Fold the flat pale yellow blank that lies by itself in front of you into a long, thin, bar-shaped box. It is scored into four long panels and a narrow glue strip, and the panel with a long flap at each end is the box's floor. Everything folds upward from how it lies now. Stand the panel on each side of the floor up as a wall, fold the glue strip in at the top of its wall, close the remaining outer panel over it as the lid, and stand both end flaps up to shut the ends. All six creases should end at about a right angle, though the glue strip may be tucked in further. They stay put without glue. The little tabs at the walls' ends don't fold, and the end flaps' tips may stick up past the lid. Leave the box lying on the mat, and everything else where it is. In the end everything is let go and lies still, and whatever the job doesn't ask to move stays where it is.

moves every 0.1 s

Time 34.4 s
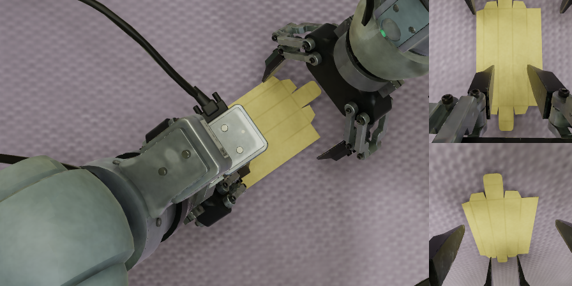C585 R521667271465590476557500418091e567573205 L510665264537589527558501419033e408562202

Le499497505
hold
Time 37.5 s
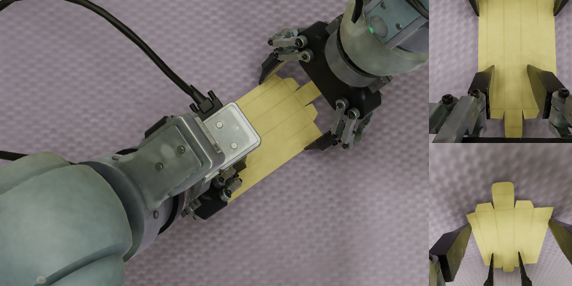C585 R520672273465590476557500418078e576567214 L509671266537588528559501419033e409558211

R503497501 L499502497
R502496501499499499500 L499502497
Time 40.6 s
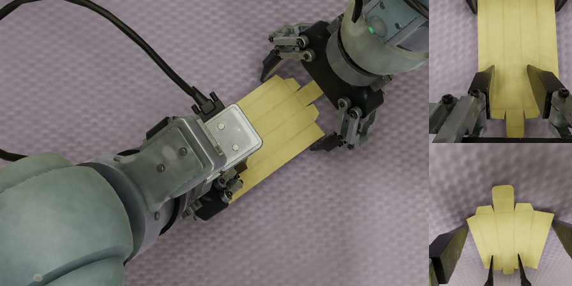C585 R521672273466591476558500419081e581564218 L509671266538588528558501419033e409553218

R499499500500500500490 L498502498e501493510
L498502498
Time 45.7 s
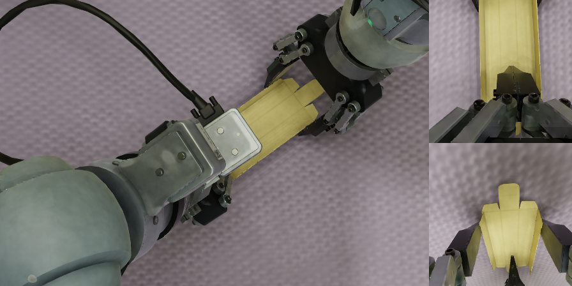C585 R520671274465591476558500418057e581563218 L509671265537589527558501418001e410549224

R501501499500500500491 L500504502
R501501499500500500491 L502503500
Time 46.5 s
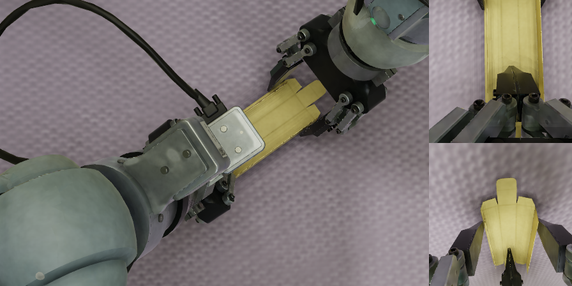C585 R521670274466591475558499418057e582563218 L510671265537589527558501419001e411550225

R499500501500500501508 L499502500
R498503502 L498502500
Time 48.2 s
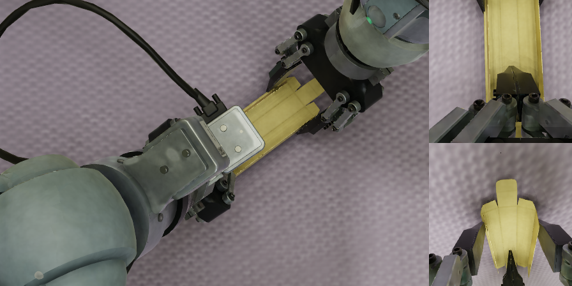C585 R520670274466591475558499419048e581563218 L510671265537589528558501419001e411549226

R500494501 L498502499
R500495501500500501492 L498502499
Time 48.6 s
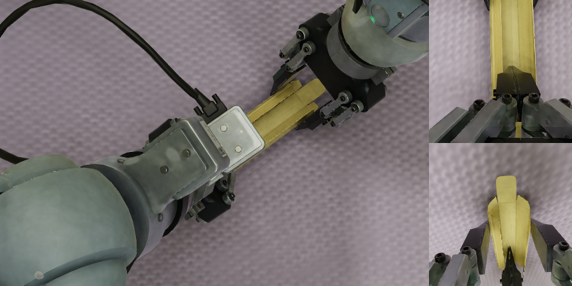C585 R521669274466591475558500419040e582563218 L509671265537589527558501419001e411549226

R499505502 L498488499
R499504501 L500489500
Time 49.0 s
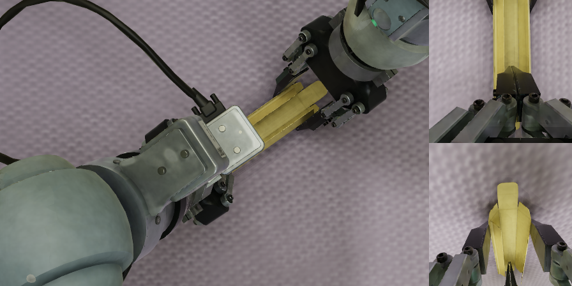C585 R521671274466591475558500419037e581563218 L509668265537589527558501419001e409547226

R497500502 L501487501
R498500501 L501489501
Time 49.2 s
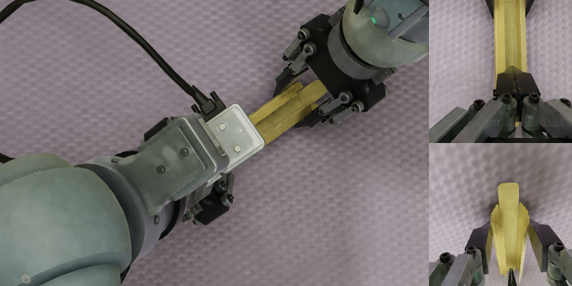C585 R521671274466591475558500419035e581563218 L509666265537589527558501419001e408546226

R498501501 L501490501
R498501500 L500493500
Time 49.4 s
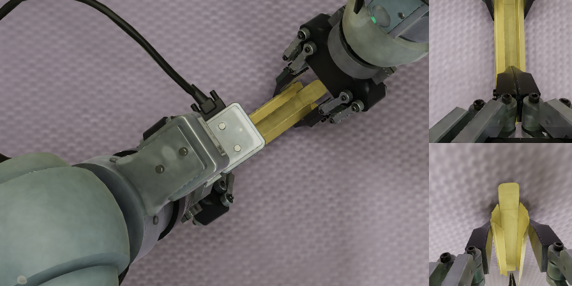C585 R521671274466591475558500419034e581563219 L509664265537589527558501419001e408546226

R498501500500500500491 L501493500e499492507
R498501500500500500491 L501493499e499491507
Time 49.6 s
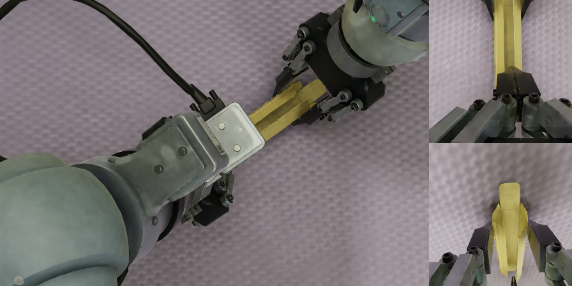C585 R521671275466591475558500419030e581563219 L509663265536589527559501419001e408545227

R499501499500500500484 L502494500
R500502499500500500488 L503496498
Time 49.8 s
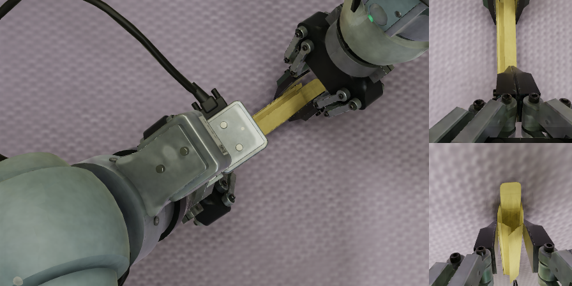C585 R520671275466591476558500419022e580563219 L509662265537589527558501419001e408544228

R500501499500500500492 L501498498
hold
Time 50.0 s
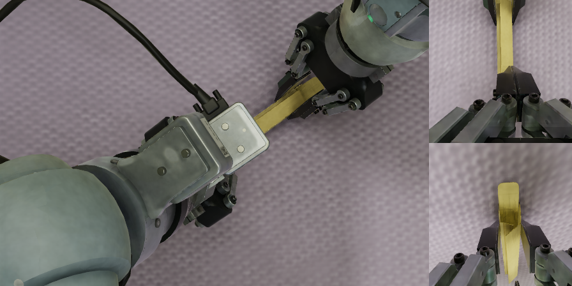C585 R520671275466591476558500419020e580563219 L510662264537589527558501419001e408544228

hold
hold
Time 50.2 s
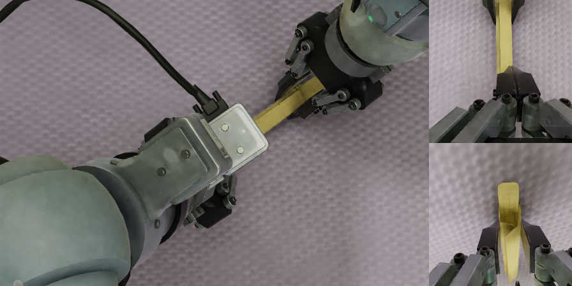C585 R520671275466591476558500419020e580563219 L509662264537589527558501419001e408544228

R500501499500500500506
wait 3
L502503503
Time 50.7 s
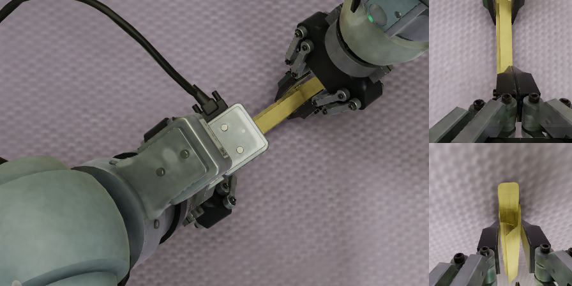C585 R520671275466591476558500419020e580563219 L510662264537589527558501419001e408544228

L503505506
L502506506
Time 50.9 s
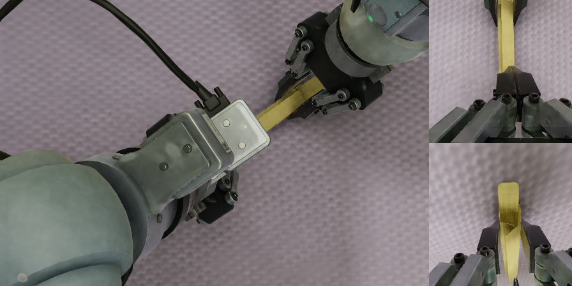C585 R520671275466591476558500419020e580563219 L510663265537589527558501419001e409544228

L500506504
L498506503
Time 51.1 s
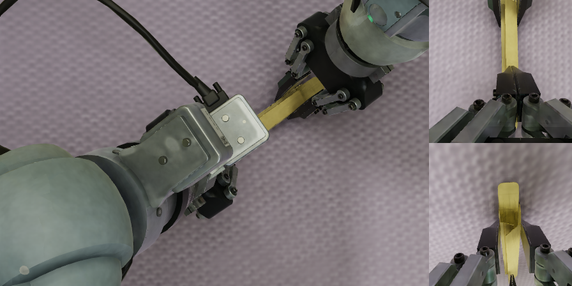C585 R520671275466591476558500419020e580563219 L510664266537589527559501419001e409544229

L499506502
L500506501
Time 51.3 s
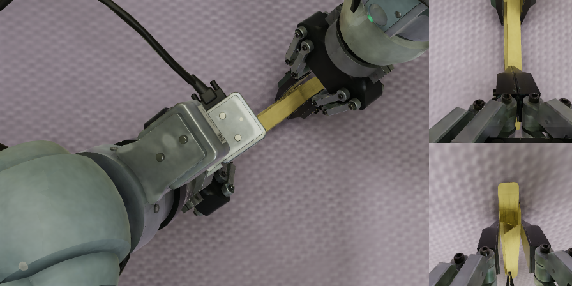C585 R520671275466591476558500419020e580563219 L509665267537589528559501419001e409544229

L501506500
L501506499
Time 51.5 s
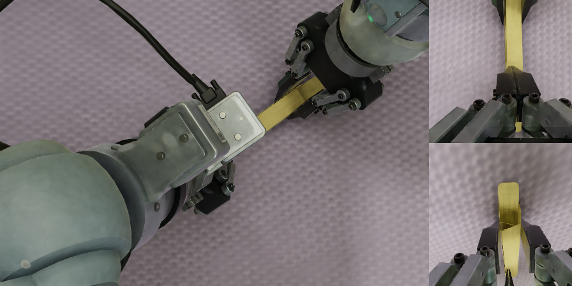C585 R520671275466591476558500419020e580563219 L509666267537589528559501419001e410545229

L502506498
L502502498500500500506
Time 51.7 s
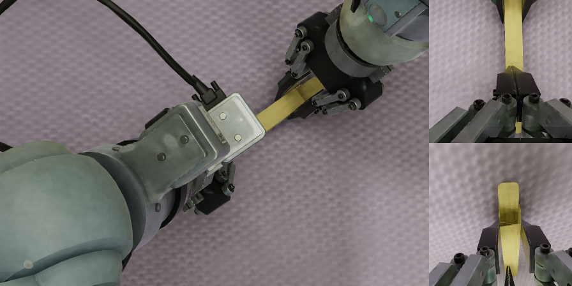C585 R520671275466591476558500419020e580563219 L509666267537589528559501419001e410545229

L502497498500500500506
L502496498500500500520
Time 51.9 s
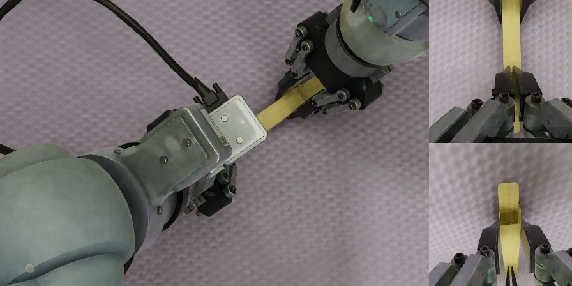C585 R520671275466591476558500419020e580563219 L510666266537589528559501419005e410545229

L501496498500500500519e500495504
R500499499500500500514 L500499500500500500525e501496505
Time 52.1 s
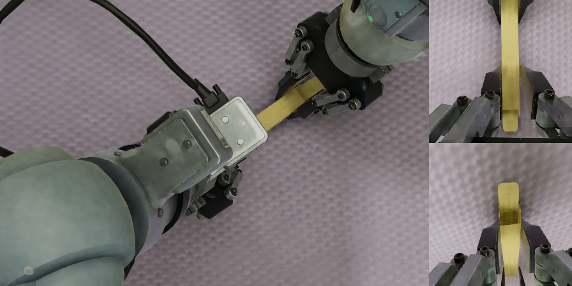C585 R520671275466591476558500419021e580563219 L510665266537589528559501419021e410544229

R500497499500499500514 L500502500500500500516
R501493501500499500512 L501509499500500500510
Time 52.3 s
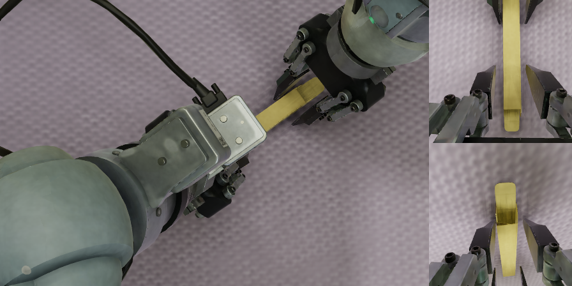C585 R521671274466591475559499419031e581563219 L510666266537589528559501419032e410544230

R501488504 L501515499
R506491510 L500512498
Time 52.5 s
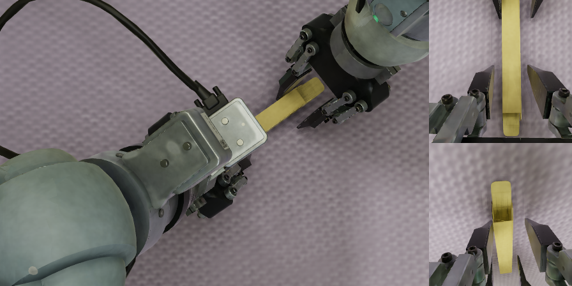C585 R522669274467591474559499419033e582563219 L510668266537589528559501419033e411545229

R509495514 L499506499
R510498514
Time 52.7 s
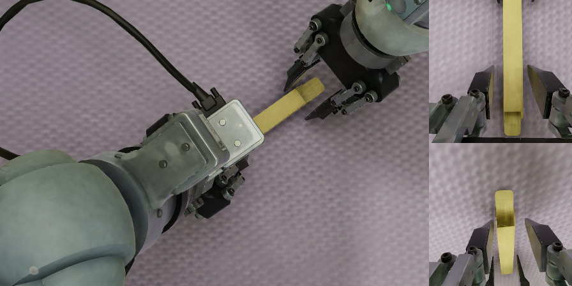C585 R524669276467591474559499420033e582562220 L509669266537589528559501419033e412546229

R508499511
R506498510
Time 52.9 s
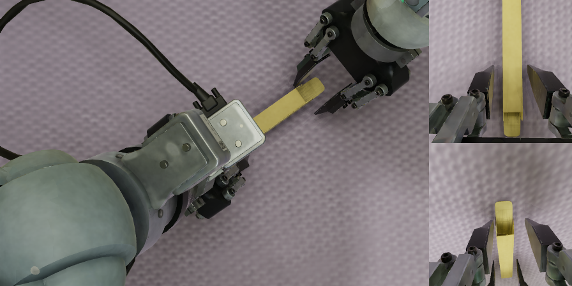C585 R526670277467591474559499419033e582561221 L509669266537589528559501419033e412546229

R504498509
R503497509
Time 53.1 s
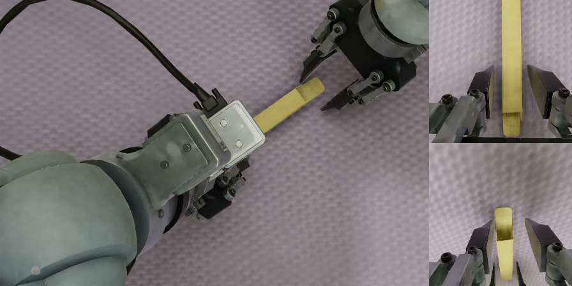C585 R528670278467591475559499419033e582561221 L509669266537589528559501419033e412546229

R502497509
R502498509
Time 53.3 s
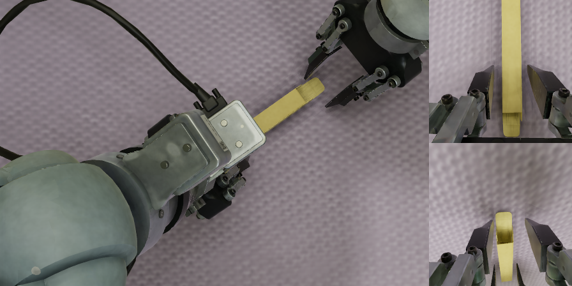C585 R529670279467591475559499419033e582560222 L510669266537589528559501419033e412546229

R501498507
R499497505
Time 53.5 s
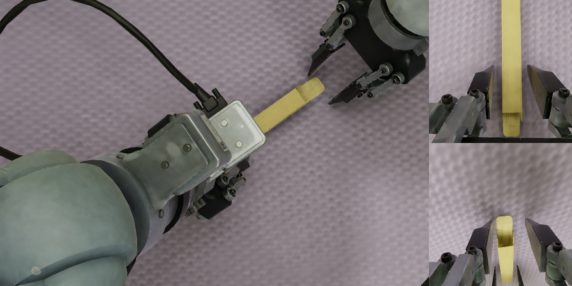C585 R530670280467591475559499419033e581560223 L510669266537589528559501419033e412546229

R497497504
R497497504
R497497504
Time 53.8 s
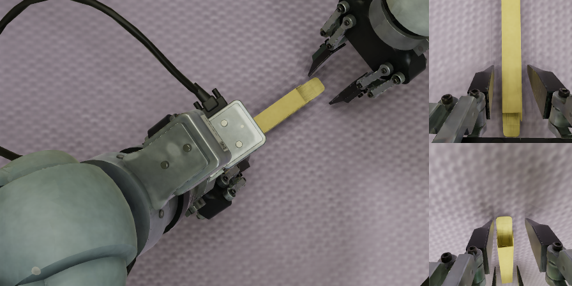C585 R530670280467591475559499419033e581560223 L510669266537589528559501419033e412546229

R496496504
R497497503
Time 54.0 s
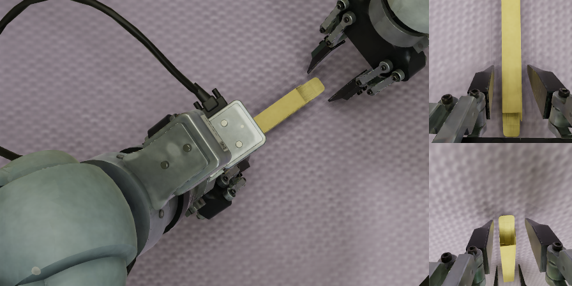C585 R529670281466591475559499419033e581560223 L510669266537589528559501419033e412546229

R498498501
hold
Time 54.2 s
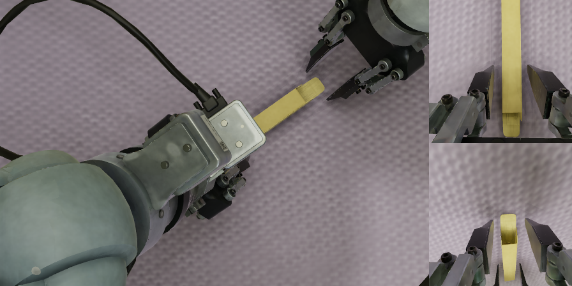C585 R529669281466591475559500419033e581560223 L510669266537589528559501419033e412546229

hold
hold
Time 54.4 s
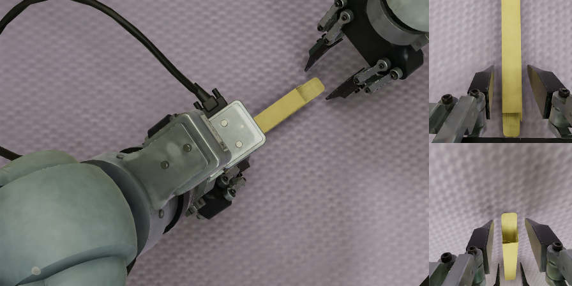C585 R529669281466591475559500419033e581560223 L510669266537589528559501419033e412546229

hold
R500504500500500500494 L500503500500500500494
R500508499500500500494 L500507499500500500494
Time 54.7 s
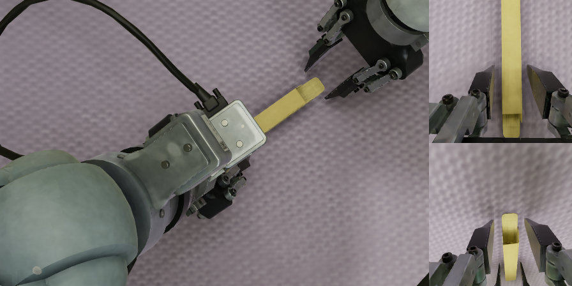C585 R529670281466591475559500419031e581560223 L510670266537589528559501419031e412546229

R501508499500500500492 L499507499500500500492
R501505499500500500494 L498505499499500500495
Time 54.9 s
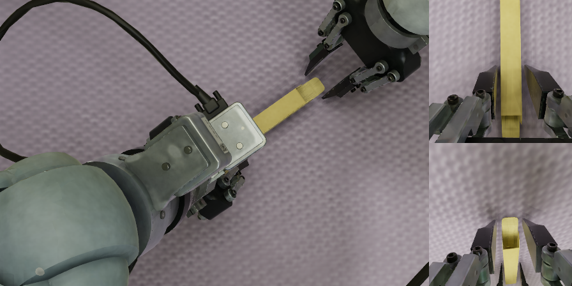C585 R529671281465591475559501419026e580560223 L510671266537589528559501419026e413547229

R501503500500500500493 L499502500499500500495
R501502499500500499495
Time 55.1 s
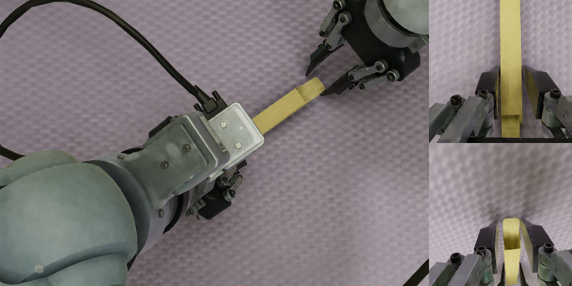C585 R529671281465590476558501419023e580560223 L510671266537589527559500419024e413547229

R501502499500500499491 L499501500500500500492
R501502498499500499492 L499501500500500500493
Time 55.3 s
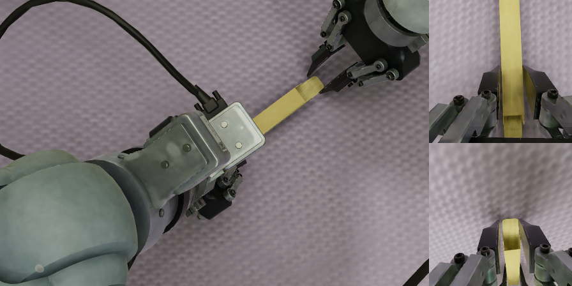C585 R529671281465591476558501419018e580560223 L510671266537589527559500419021e413547229

R501498498499500500495 L499500501500500500495
R501495498
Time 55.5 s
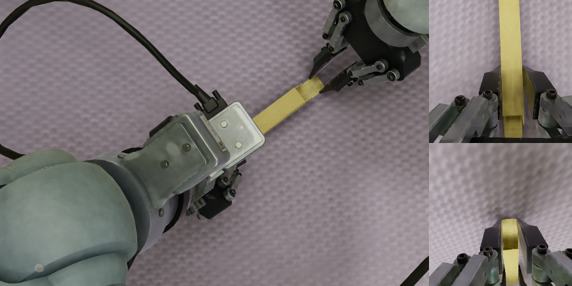C585 R529671281466591475558500419016e580560223 L510671266538589527559500419020e413547229

R500495499
R499497500
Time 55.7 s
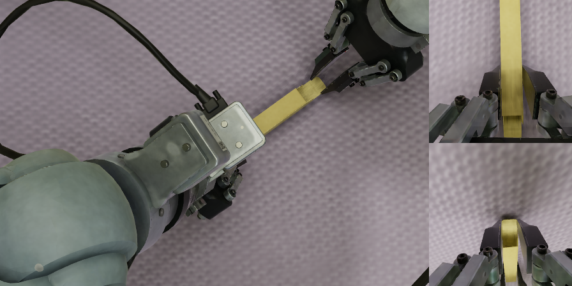C585 R529670281466591475559500419016e581560223 L510671266538589527559500419020e413547229

R499501500500500500507 L499501500500500501507
R500503501500500500507
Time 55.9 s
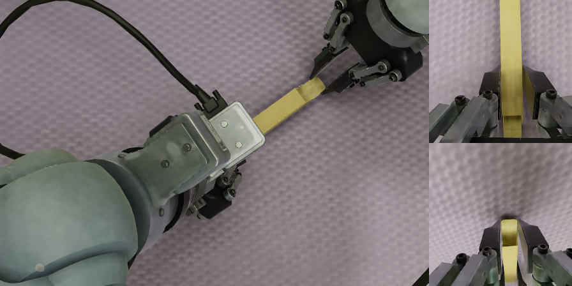C585 R529670281466591475559500419019e581560223 L510671266537589527559500419020e413547229

R500503501
hold
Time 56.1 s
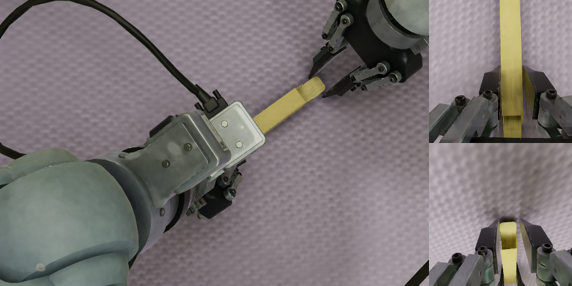C585 R529671280466590475558500419022e580560223 L510671266537589527559500419020e413547229

R499497501501500500492
R498494500501500500492
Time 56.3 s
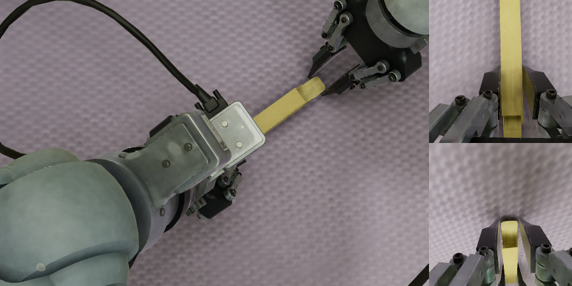C585 R529671281466591475558500419021e581560223 L510671266537589527559500419020e413547229

R498491499500500500494
R496489498
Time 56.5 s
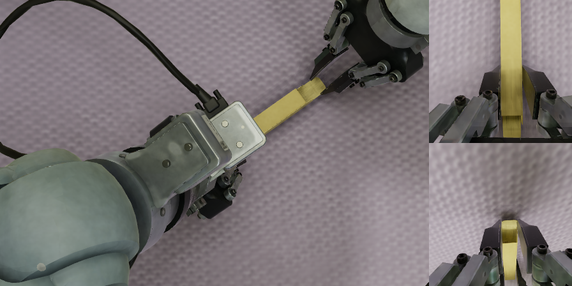C585 R529669280466591475558500419016e582560222 L510671266537589527559500419020e413547229

R494489497
R492491496
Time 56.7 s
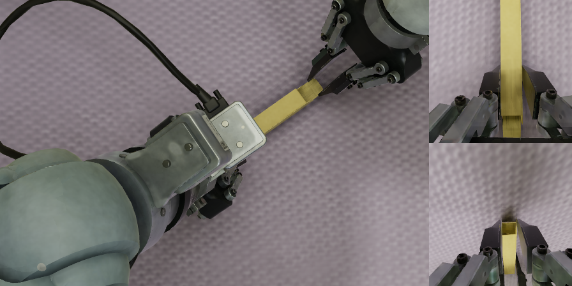C585 R528667279466591475558500419016e583561221 L510671266537589527559500419020e413547229

R491493495
R490494494
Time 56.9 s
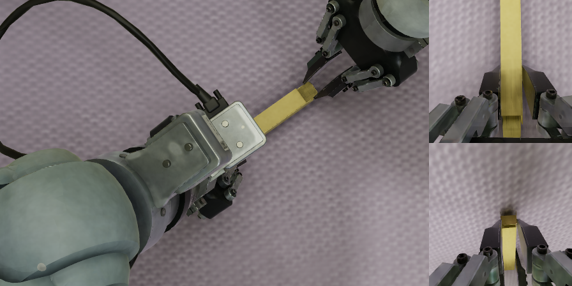C585 R526666279466591475558500419016e584561220 L510671266537589527559500419020e413547229

R490496494
R490497494
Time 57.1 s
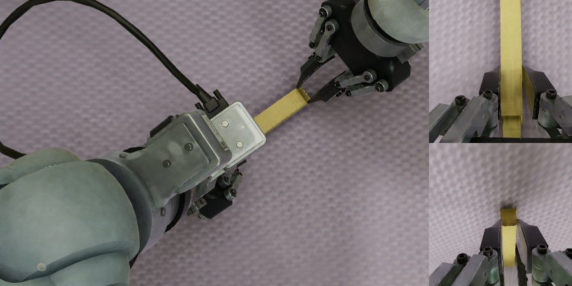C585 R525665277466591475558500419016e584561219 L510671266537589527559500419020e413547229

R493499496
R496499498
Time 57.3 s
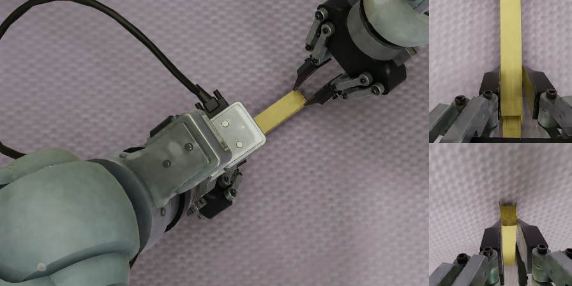C585 R524665277466591475558500419016e584562219 L510671266537589527559500419020e413547229

R497499499500500501518 L499498500500500500514
R497499499500500500518 L499496500500500500514
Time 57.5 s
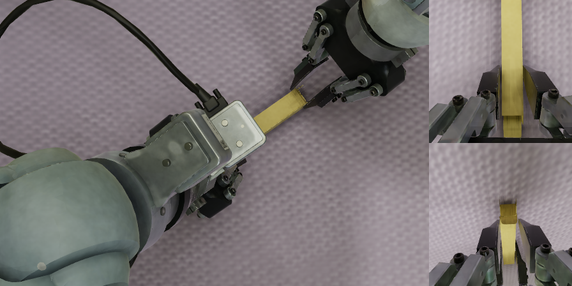C585 R524665277466591475558500419025e584562219 L509671266537589527559501419026e413546229

R490502493500500500513 L498492498500500500511
R482506488 L498488497
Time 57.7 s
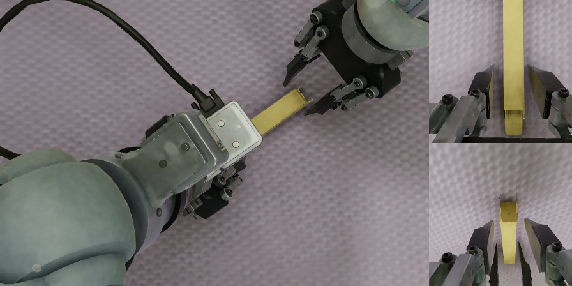C585 R522666276466591476558500419033e583562218 L508670266536589527559501419033e412546229

R478509484 L491490491
R481509486 L485494486
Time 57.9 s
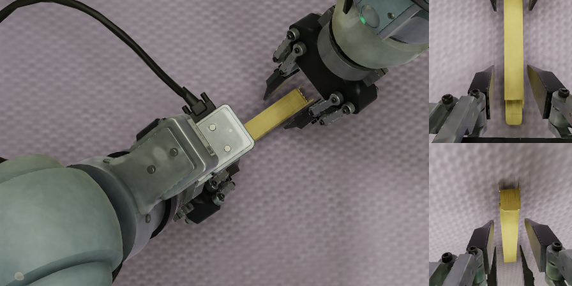C585 R518668273466591475558500419033e582564217 L506669264536589527559501419033e409544228

R486508489 L484498485
R492505493 L494498490
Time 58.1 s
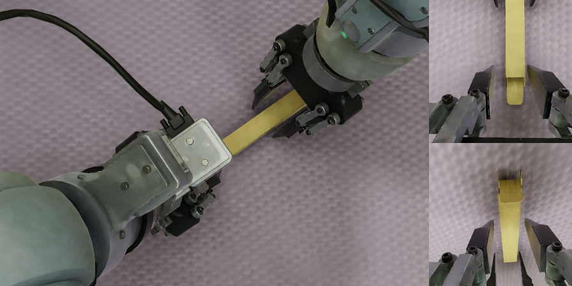C585 R515669271466591475558500419033e581564216 L502669262536589527559501419033e406543227

R497502497 L496498492
L495499492e491501491
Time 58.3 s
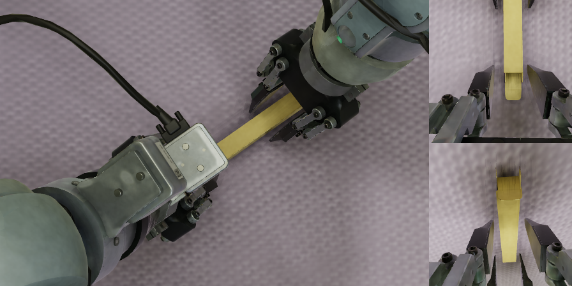C585 R515669270466591475558500419033e581565216 L501669261536589528559501419033e405543226

L492500491e491501490
Re503497503 L496499492
